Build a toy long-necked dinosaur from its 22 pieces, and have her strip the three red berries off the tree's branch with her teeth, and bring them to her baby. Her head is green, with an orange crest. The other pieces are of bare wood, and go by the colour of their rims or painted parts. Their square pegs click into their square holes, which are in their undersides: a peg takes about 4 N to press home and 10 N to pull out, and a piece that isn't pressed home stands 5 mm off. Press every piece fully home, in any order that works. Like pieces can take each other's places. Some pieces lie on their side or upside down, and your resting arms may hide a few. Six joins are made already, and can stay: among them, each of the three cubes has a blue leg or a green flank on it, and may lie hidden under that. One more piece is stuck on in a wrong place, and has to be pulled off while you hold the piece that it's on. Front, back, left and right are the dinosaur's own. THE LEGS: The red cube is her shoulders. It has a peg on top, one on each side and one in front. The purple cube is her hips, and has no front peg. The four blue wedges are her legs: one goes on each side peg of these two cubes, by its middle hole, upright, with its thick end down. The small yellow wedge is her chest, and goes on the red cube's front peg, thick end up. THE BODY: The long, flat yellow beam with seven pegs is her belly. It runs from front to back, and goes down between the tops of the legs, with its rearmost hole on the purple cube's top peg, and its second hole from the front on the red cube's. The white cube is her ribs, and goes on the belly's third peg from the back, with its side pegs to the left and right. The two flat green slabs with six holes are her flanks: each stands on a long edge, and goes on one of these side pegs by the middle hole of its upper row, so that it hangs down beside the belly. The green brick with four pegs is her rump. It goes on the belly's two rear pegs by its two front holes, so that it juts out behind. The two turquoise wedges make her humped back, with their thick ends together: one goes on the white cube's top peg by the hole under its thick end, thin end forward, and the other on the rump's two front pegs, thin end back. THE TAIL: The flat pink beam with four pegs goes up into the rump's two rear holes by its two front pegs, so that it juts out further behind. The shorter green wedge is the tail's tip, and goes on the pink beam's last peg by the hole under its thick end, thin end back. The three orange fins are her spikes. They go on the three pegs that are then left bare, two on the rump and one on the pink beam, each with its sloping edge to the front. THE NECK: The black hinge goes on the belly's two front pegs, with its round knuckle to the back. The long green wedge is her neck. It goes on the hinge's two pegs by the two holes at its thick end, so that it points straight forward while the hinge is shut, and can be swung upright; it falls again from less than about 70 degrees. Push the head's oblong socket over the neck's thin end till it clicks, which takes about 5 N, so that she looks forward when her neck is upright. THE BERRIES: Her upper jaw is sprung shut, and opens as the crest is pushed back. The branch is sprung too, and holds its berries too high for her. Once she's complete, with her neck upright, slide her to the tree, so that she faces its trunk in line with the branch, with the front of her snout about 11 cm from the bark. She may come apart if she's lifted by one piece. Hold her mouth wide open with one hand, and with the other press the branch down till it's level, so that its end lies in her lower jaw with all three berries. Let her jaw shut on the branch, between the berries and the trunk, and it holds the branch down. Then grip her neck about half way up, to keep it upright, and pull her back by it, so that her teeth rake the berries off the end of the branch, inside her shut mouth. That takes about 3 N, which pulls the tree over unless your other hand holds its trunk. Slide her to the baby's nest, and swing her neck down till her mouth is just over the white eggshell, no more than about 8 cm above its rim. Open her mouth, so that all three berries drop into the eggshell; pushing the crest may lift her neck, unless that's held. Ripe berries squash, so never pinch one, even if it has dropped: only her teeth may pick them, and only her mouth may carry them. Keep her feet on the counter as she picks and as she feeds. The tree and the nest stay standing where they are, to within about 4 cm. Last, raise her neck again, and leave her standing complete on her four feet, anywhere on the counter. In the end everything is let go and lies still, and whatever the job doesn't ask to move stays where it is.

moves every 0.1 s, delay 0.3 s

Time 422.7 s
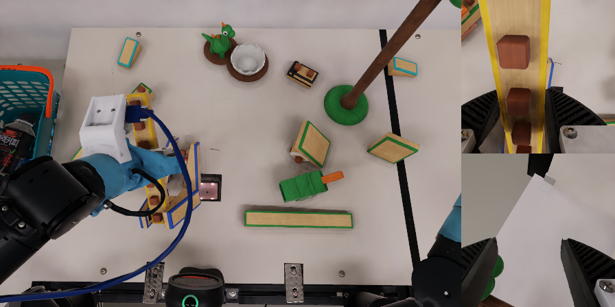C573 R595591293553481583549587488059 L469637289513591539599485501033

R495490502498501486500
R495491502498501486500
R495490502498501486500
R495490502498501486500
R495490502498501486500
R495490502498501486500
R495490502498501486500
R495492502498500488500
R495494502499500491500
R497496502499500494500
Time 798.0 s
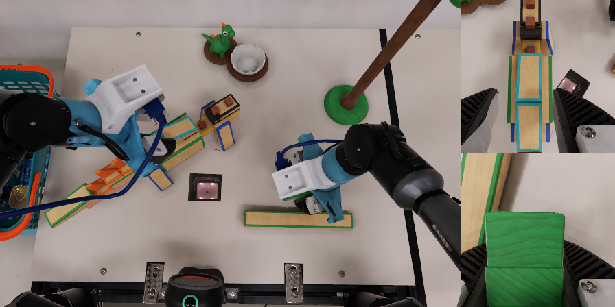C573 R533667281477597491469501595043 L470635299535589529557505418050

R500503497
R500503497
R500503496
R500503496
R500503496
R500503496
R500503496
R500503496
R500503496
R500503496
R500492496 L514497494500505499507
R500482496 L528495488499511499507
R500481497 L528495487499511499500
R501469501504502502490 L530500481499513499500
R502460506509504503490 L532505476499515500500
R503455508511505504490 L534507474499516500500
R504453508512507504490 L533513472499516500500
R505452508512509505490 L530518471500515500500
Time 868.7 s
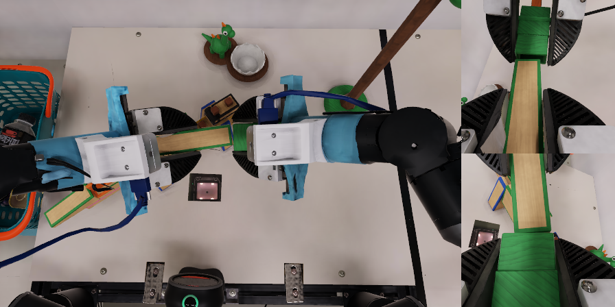C573 R502620293431568523493462592042 L488617290575555538514542410031

R498499495
R498499496
R496498496
R495498497
R497499500
R498498500
R498498500
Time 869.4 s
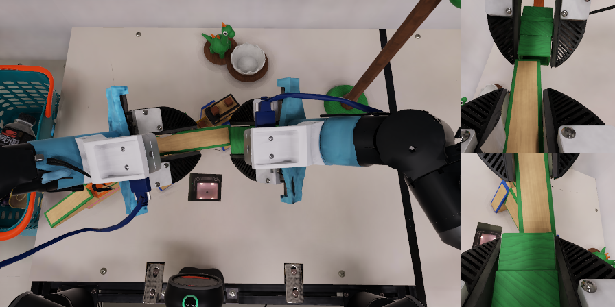C573 R501620292431569522493463592042 L488617290575555538514542410031

R498499501
R498499502
R498499502
R498500502
R498500502
R498500502
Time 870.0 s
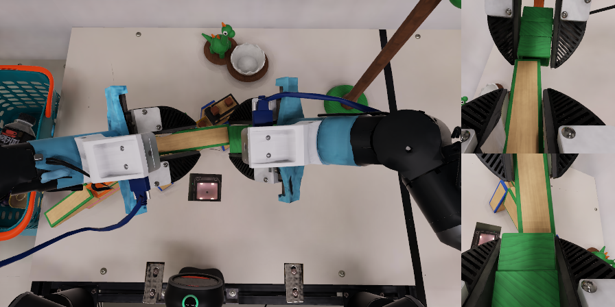C573 R501620292431569523493462592042 L487617290574555538514542410031

R498500503
R498499502
R498499502
R498499502
R498499501
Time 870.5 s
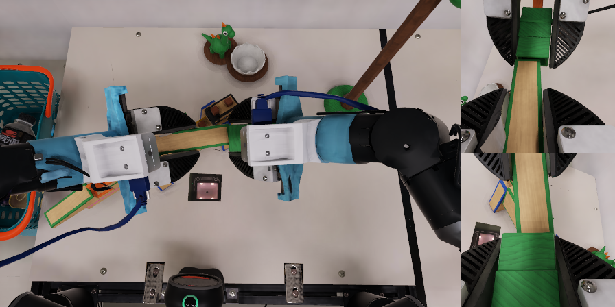C573 R501620293431569522493463592042 L487617290574555538514542411031

R498499501
R498499501
R498499501
R498499501
R498499501
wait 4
R498499499500497502490
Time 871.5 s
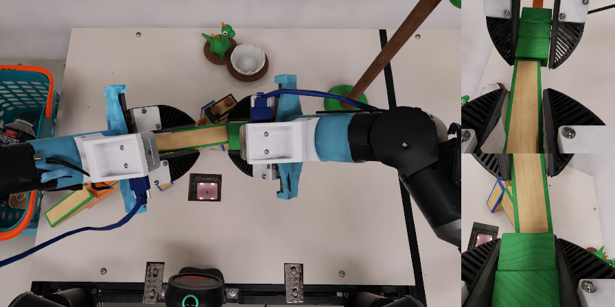C573 R501620294431569523493462592042 L487617291574555539515543411031

R496499499500495505490
R495500499499493507490
R495500498498492508490
R495500496498491508490 L501500497
R494500495497491508490 L501500497
R494501494497492508490 L502500497
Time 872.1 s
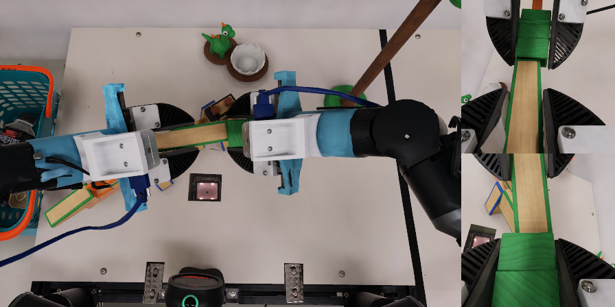C573 R500620295427565521490460591042 L487617292573555540516543411031

R494500493497492508490 L502500496
R495500493497493507490 L503500496
R495500493497494506490 L503500496
R495499493498495504490 L501500498
R497500497499498502490 L498501501
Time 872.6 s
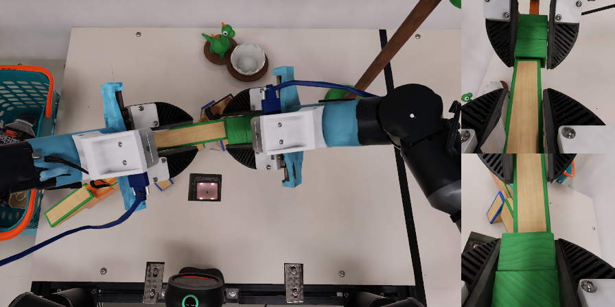C573 R498620296420558513486460591042 L487617291574555539516543411031

R498500499 L498501502
R496500499 L498501502
R494499498 L498501502
R493499498500499502490 L498500502
R493499498 L498500501
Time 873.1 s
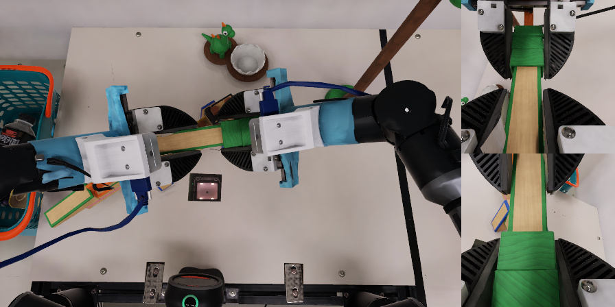C573 R497620294418556509484461591042 L488617290574555538515543411031

R494499499 L498500502
R494499500 L499500502
R494499500
R496499501 L500499501
R498500501 L502499500500500499490
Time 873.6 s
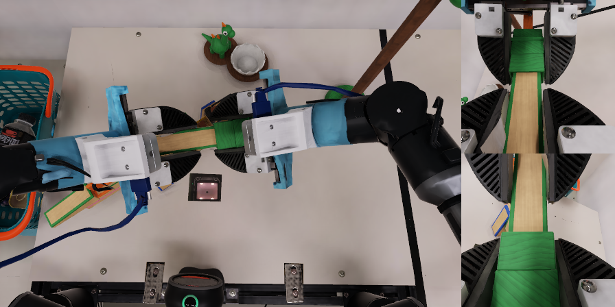C573 R494620294417556508483461590042 L487617290574555538514543411031

L503498498499501499490
L505497497
L505497497499502498490
L506497496
L506497496
L506497496
L506497496
L506497496
L505497496
L505497496
L503498498499501499490
L501499500500500500490
L499500501
hold
L499500501
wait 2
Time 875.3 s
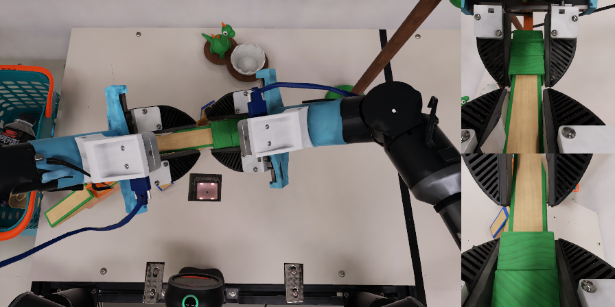C573 R493620294417555509483460590042 L487617291574555539515543411031

hold
hold
hold
hold
hold
hold
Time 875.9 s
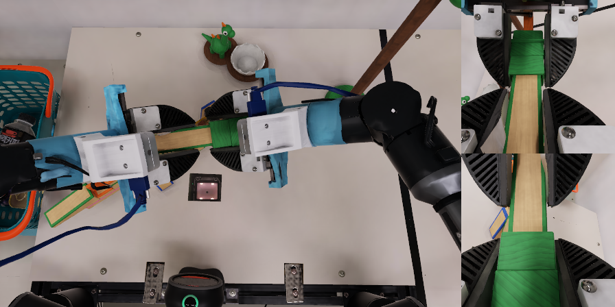C573 R493620294417555509484460590042 L487617291574555539514543411031

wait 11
R500500500501500500518
R500500500501500500518
R500500500500500500515
R503500501 L495500506502497501490
R504501502 L494500507502497502490
R504501503 L495500506502497502490
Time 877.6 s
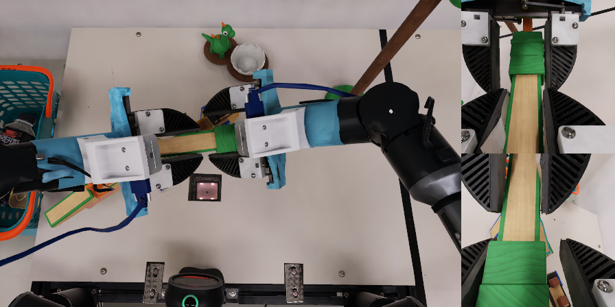C573 R492620293416554508483460590059 L489617289576555535513540409031

R504501503 L495501506502497502490
R505501503 L494501506502498502490
R505501503 L494501506503498502490
R504501503 L494501506503498502490
R505501503 L494501507503498502490
